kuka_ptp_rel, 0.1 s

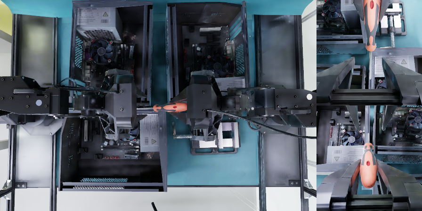R joints 0 -13 7 0 51 0, -2 -37 343, -1 70 -71, 100 1 -1, 21. L joints 1 -15 10 -1 50 0, 3 44 331, 0 -69 -72, -100 -1 1, 41. Camera -19 14 830, 5 -2 -100, -1 -100 2

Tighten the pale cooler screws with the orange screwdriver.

R: PTP_REL {A1 0.00, A2 -0.08, A3 0.13, A4 0.00, A5 0.00, A6 0.01}
R: GRIP(0.0)
L: PTP_REL {A1 0.00, A2 0.49, A3 -0.43, A4 0.00, A5 -0.06, A6 0.00}
L: GRIP(42.1)
